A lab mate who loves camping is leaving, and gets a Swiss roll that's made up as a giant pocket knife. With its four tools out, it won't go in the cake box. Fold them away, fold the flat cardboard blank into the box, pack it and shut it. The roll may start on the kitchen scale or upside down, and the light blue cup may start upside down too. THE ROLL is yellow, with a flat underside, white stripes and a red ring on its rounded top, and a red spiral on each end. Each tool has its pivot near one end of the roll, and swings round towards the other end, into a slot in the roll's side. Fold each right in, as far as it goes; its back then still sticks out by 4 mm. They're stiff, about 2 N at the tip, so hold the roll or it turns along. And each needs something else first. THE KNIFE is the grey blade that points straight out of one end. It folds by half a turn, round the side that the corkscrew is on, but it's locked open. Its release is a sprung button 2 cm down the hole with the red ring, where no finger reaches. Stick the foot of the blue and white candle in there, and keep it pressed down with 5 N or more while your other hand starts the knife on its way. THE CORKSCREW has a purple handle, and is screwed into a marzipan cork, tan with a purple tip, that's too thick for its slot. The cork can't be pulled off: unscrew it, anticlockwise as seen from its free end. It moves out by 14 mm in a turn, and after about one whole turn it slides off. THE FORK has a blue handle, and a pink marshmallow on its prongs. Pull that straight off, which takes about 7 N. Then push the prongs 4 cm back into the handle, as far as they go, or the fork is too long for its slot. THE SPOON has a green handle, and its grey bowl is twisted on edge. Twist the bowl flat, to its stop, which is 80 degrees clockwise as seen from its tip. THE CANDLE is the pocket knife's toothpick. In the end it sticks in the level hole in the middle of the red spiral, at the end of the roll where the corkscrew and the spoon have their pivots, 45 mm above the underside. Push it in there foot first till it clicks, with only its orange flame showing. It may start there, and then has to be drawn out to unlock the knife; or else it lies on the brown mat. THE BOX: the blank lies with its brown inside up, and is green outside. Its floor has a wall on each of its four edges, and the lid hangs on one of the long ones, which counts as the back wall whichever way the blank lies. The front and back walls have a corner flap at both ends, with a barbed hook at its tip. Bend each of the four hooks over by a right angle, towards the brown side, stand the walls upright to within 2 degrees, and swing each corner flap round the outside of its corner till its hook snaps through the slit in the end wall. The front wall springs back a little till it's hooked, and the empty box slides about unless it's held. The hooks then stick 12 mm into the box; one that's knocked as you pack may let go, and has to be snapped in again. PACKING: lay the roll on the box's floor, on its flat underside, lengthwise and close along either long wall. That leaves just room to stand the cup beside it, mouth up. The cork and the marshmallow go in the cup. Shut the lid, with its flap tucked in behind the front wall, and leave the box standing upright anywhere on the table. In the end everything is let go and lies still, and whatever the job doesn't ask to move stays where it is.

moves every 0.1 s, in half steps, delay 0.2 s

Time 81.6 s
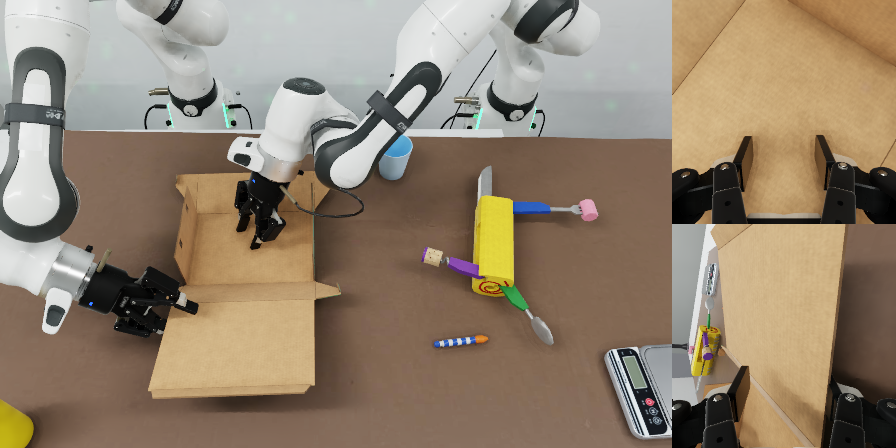C553 R439700348583553486445579473059e398607462 L454721403463588471441501581053e575617463

R505460603462500502500 L511570517511498493500
R505464606462500502500 L511570517511498493500
R505470609462500502500 L511570517511498493500
R505474612463500503500 L511570517511498493500
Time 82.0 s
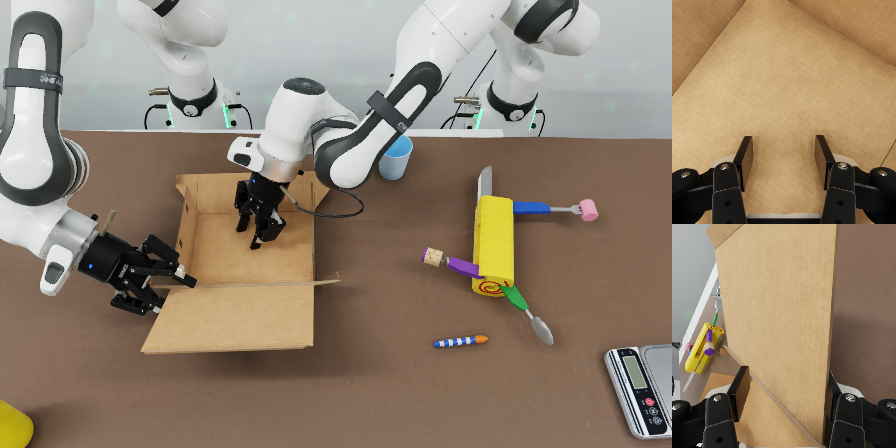C553 R438694356584548474446572456060e400598473 L454721403463588471441501581053e575617463

R508484596476500503500 L511570517511498493500
R509488591479498503500 L511570517511498493500
R512490586479498503500 L511570517511498493500
R513492581479498503500 L511570517511498493500
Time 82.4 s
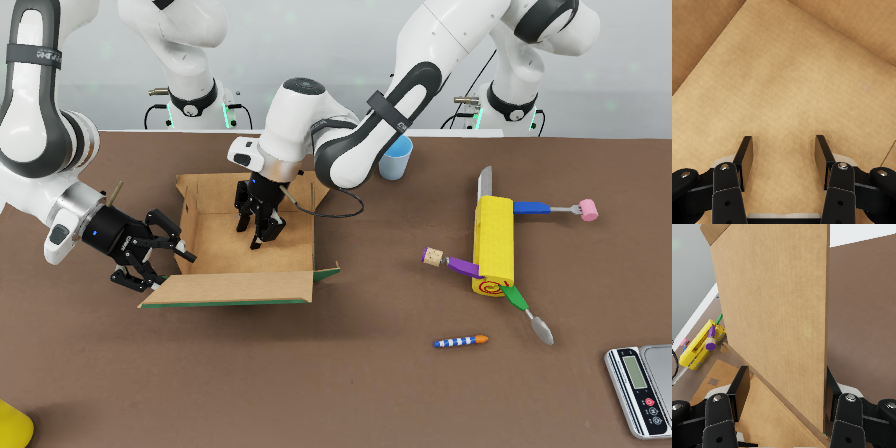C553 R437690364584542465445563444060e402593482 L454721403463588471441501581053e575617463

R512496578483498501500 L511570517511498493500
R512496576486498501500 L511570517511498493500
R513496571487496500500 L511568517511498493500
R515494570490496499500 L510568516511498493500
